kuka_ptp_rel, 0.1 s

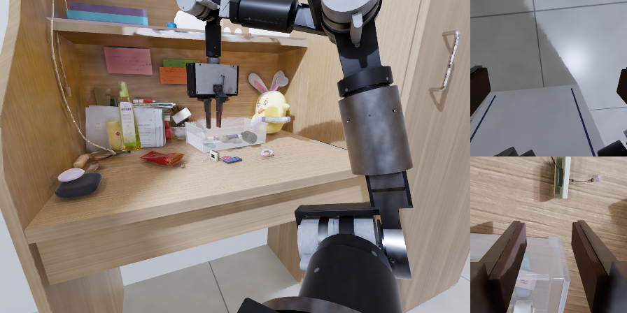R joints 72 81 -84 -60 -11 -100 26, 473 -592 105, 4 -1 -100, 43 90 1, 27. L joints -5 101 -61 -111 -132 142 -12, 328 266 -100, 0 6 -100, -71 70 4, 74. Torso joints 68. Base. Head -62 17. Camera 92 -40 215, 46 -83 -31, -87 -49 -1

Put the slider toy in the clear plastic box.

R: PTP_REL {A1 0.50, A2 0.10, A3 0.79, A4 -0.46, A5 0.18, A6 -0.81, A7 1.73}
R: GRIP(27.4)
